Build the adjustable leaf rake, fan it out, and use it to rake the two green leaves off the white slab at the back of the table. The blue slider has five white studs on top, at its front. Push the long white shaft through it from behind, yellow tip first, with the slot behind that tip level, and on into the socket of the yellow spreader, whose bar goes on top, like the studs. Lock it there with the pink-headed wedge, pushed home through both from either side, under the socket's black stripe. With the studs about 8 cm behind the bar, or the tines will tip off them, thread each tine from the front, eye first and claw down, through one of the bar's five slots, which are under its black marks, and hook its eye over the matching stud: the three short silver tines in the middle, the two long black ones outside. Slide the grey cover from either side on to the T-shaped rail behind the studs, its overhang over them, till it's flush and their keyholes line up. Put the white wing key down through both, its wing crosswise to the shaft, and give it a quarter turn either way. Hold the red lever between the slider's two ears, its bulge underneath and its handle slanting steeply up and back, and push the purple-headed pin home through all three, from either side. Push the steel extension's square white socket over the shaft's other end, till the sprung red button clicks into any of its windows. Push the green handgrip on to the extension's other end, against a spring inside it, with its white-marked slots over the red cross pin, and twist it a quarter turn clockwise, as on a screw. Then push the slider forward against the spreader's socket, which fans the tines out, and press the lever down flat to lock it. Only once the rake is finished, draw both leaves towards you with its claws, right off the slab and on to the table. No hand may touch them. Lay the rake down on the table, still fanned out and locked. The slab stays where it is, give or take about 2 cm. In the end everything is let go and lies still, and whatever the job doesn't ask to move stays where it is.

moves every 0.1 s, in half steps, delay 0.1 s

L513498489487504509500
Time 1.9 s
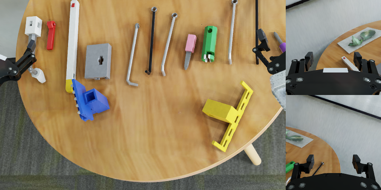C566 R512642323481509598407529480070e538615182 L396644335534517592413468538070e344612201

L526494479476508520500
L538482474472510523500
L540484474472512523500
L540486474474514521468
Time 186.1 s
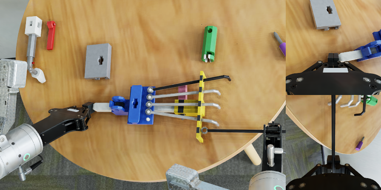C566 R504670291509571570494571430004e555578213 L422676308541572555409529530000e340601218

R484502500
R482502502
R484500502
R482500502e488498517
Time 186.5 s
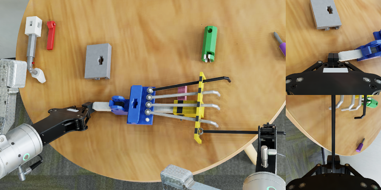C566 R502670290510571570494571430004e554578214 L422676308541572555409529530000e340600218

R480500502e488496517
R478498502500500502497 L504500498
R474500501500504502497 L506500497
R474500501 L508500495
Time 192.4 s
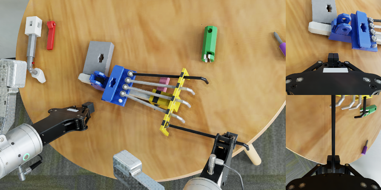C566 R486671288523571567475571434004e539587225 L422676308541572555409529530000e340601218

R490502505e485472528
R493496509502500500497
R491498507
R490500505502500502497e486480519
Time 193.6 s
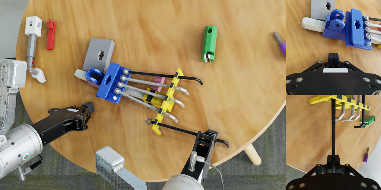C566 R478671290520571568471571435004e530580235 L422676308541572555409529530000e340601218

R493498507
R492498505e485484514
R492498505e481480516
R491494511
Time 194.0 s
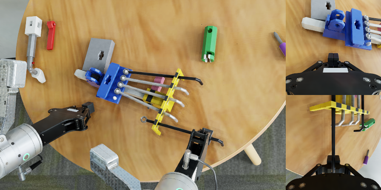C566 R476671291520571568471570435004e528579236 L422676308541572555409529530000e340601218

R493496509
R498498504
Re494490505
R504500502e496490504
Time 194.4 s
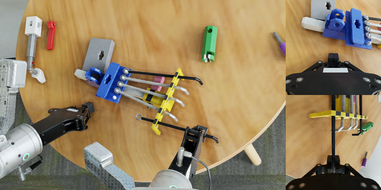C566 R475671291520571568471570435004e526577238 L422676308541572555409529530000e340601218

R504498504
R504498504
R504498504
R504498504
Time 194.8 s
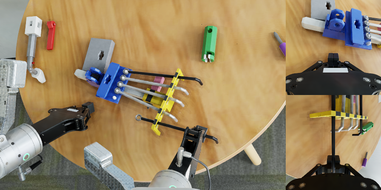C566 R475671292520570568471571435004e525577238 L422676308541572555409529530000e340601218

R504500502
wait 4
R502504500
R504506500500498502497
R504504500
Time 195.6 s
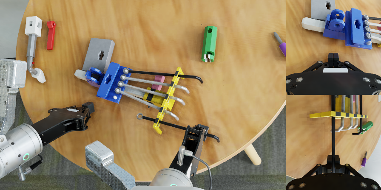C566 R475671292520570568471571435004e525577238 L422676308541572555409529530000e340601218

hold
hold
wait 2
R498502500 L491474487500502500500
R498506500 L481448476500504502500
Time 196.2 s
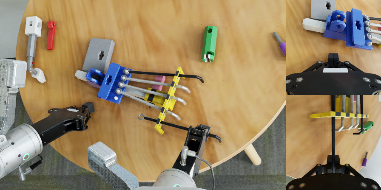C566 R476672292519570568471571435004e526576238 L422674306542572555410530531000e338600218

R500504500 L481458486
R498506498 L490482501505514510500
R498508498e489492507 L491496509506524520500
R498506498e489490507 L488496519508528523500
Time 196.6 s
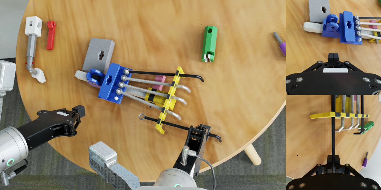C566 R476673292519570568471570435004e526576238 L419669305542574552411522540000e335596218

L490496521510530521500
L488498519510530521500
L486498519508530521500
L488498519508532521500
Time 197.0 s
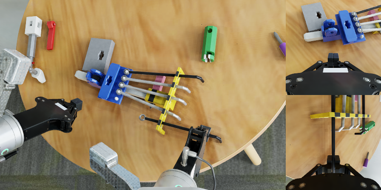C566 R476673292519570568471571435004e525575239 L418669308542577547421506561000e335592223

L488498521510532521500
L490498521510532521526
L490498519508532519526
Re493490507 L490498519508532519521
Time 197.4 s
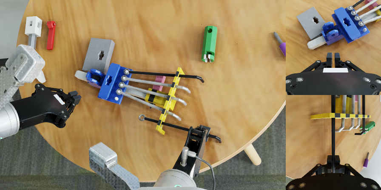C566 R476673292519570568471571435004e524575239 L417669311542580542438492578021e336587229

Re493490507 L490498521510532519505
L494498521510532517500
L492498521510532517500
L490498521510534517500
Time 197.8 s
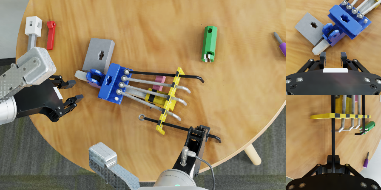C566 R476673292519570568471571435004e523574240 L415669314541583537460479589025e338583234

L492496519508534517500
L490498521508534515500
L492496521510534515500
L488498521510534515500
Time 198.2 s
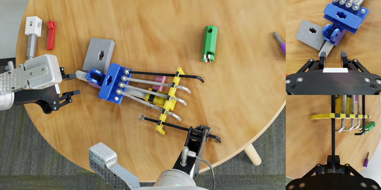C566 R476673292519570568471571435004e523574240 L414668318540586532487471595025e342579239

L492498519509534513500
L490498521509534513500
L490498519507534513500
L490498521507534513500
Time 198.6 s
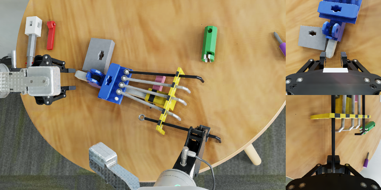C566 R476673292519570568471571435004e523574240 L413668320540588526515466593025e345576243

L490498521509536513500
L496508519507524509500
L502516516503512506500e525514510
L507526509500506502500
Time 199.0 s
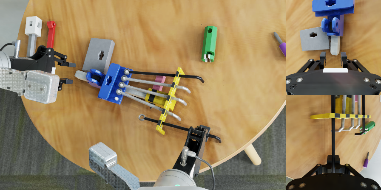C566 R476673292519570568471571435004e523574240 L412670324538590523534463587025e350576246

L513530509
L502522498496496498500
L494512484490492497500
L488504477485490495500
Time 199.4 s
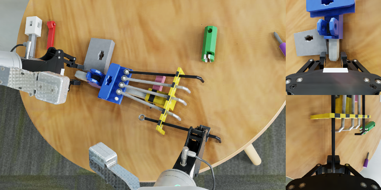C566 R476673292519570568471571435004e523574240 L414674323539590520532466588025e354578247

L485502475485488495500
L485504473483488496500
L487504471481488496500
L489504471481488494500
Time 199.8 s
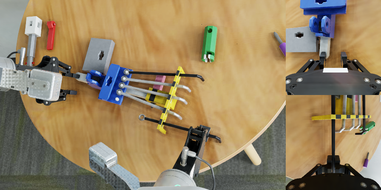C566 R476673292519570568471571435004e523574240 L412674318541590513524476594025e351579245

L489506469481486494500
L491504473481486494500
L494502477483488494500
L494502484487490495500
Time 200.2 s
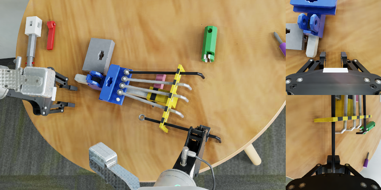C566 R476673292519570568471571435004e523574240 L411675312545589504515488598025e350580244

L493502487489490495500
L495502486489492493500
L493502487489492493500
L495502486489490495500
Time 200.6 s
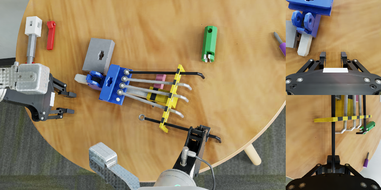C566 R476673292519570568471571435004e523574240 L411675309548588500509495599025e350581243

L495502492489490495500
L498502496489492495500
L498502502496496496500
hold
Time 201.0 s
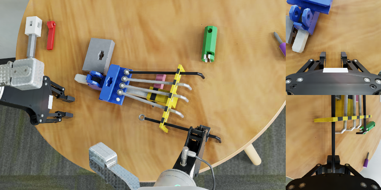C566 R476673292519570568471571435004e523574240 L410675308551586497504501600025e350582243

hold
hold
hold
L507464511504502504513
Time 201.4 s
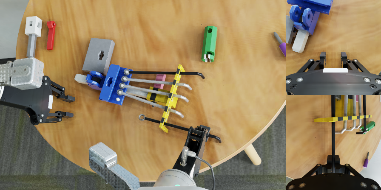C566 R476673292519570568471571435004e523574240 L410675308551586497504501600025e350581243

L514430521509506507513
L531426533517516512509
L539444532520522518500
L549468529520526520500
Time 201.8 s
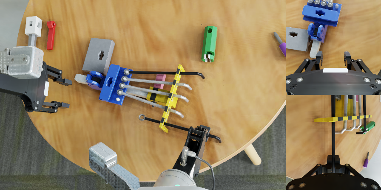C566 R476673292519570568471571435004e523574240 L415664313543590501513492599037e351576246

L547482531520526520500
L541510526516520519500
L534528523512516515500
L521538512505510508500
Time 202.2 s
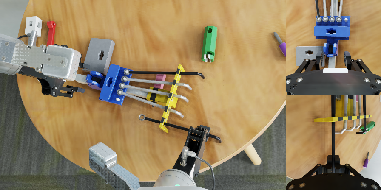C566 R476673292519570568471571435004e523574240 L423665318532595506530484594037e359574251

L513538505
L498532496498494500500
L497522488494492499500
L492508481489488495500
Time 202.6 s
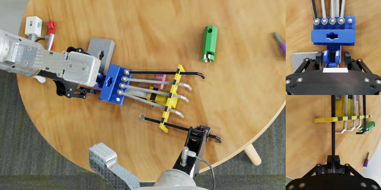C566 R476673292519570568471571435004e523574240 L425670318532595506529485595037e363577251

L486502477489486493500
L483500474487486493500
L485500471487486493500
L487500471487484491500
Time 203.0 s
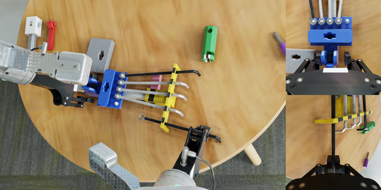C566 R476673292519570568471571435004e523574240 L423670313536593501518492598038e359578249

L487500471487482491500
L487500473487482491500
L489500475487484489500
L485502491493490491500
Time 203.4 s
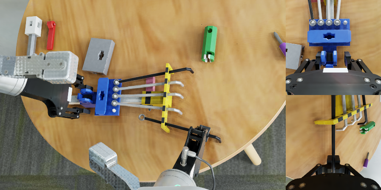C566 R476673292519570568471571435004e523574240 L421670308543590497506500600038e354579247

L479504508497496494500
L475504511499498494500
L472508505499498494500
L480506500
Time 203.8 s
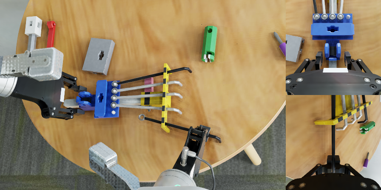C566 R476673292519570568471571435004e523574240 L417671309547588497504501600038e352580245

L480506502500500498500
L484506502500500496500
L480508500
L486510499500500496500
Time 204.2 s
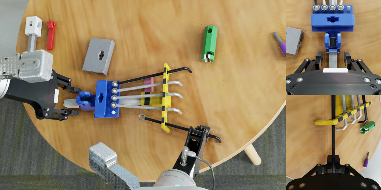C566 R476673292519570568471571435004e523574240 L414672309549587497504501600038e351581244

L490512501
L490516499
L496512498498500498500
L498508498
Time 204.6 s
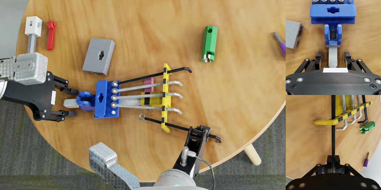C566 R476673292519570568471571435004e523574240 L412675309551586497505501600038e352582244

hold
hold
hold
hold
L502500500500500500480
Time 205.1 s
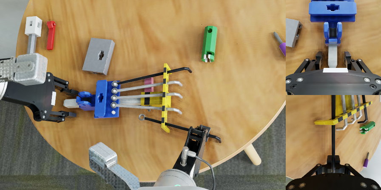C566 R476673292519570568471571435004e523574240 L412675309551586497504501600038e352582244

L502500500500500500480
L502500502500500500486
hold
hold
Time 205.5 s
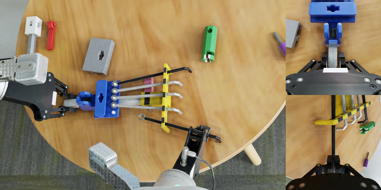C566 R476673292519570568471571435004e523574240 L412675309551586497505501600019e353583244

L502500502500502500500
L508500501
L514500501
L514498501
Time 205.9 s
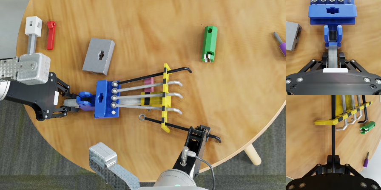C566 R476673292519570568471571435004e523574240 L413675309551586496505502600019e354583245

L516498502
L516498502
L514500503
L508500501
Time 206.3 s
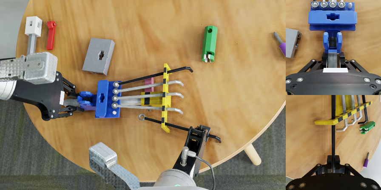C566 R476673292519570568471571435004e523574240 L416675309551586496505502600019e355583245

L510500501
L512500501
L510500501
L504498502500500500482
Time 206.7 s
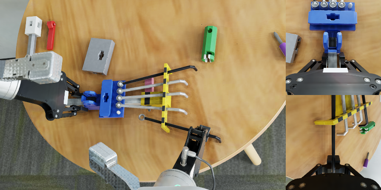C566 R476673292519570568471571435004e523574240 L419675309551586496505501600019e356583245

L500500502500500500482
L500500502500500500487
L500498502500500500487
L500498500500500500487
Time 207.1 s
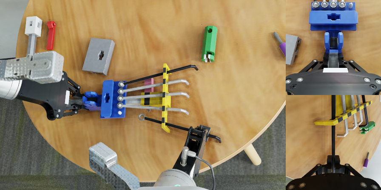C566 R476673292519570568471571435004e524574240 L419675309551586496505502600014e356583246

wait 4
R508500501 L510500499
R518498502500496500497 L522500498
R526498501 L532500495
R528498501500496498497 L534500495502498500490
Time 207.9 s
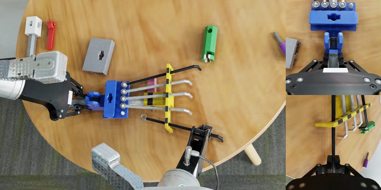C566 R478673292518570569472571435004e525573239 L422675308551586496505502600014e357583246

R524498502500494498497 L532500495
R524498504 L531500493
R522498504500496500497e527498487 L533500493
R522498504e531502485 L533500493
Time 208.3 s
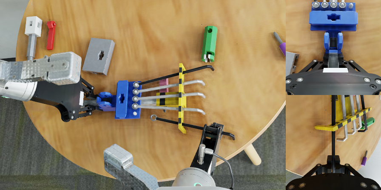C566 R482672293515570570476571434004e529570238 L427675307551586497504501600014e358584246

R520500498498500502497 L531500493
R514500501500498504497 L531500493500498500490
R510498503 L533500493
R512498501 L533500493
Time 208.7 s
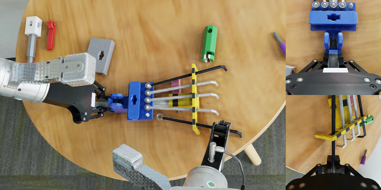C566 R485672293513570570475571434004e533570236 L433675306551586497503501600014e360584247

R508498501500500502497e519504488 L530500495
R508498501e519506486 L526500495
R510500499 L522500496500498498490
R504500500 L514500497
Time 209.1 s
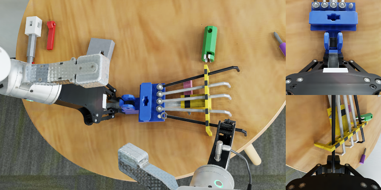C566 R487672294513570570475571434004e535571235 L438675305551586498503501600014e362585247

R504498500 L512500497
R506498499 L516500498
R508498501 L520500496
R508498501500498500497 L518500498
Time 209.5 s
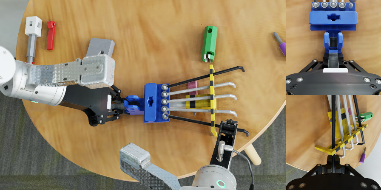C566 R488672294513570570475570434004e536570234 L440675305551586498503501600014e362585247

R504498502e511504493 L512500499
Re509506493 L506500499
hold
hold
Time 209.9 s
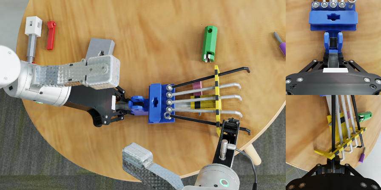C566 R488671294512570570475571434004e537571234 L441675304551586497503501600014e363586247

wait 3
R500500498498500498497
R500500496498502496497
R498498498497502490497
R496496500497500486497
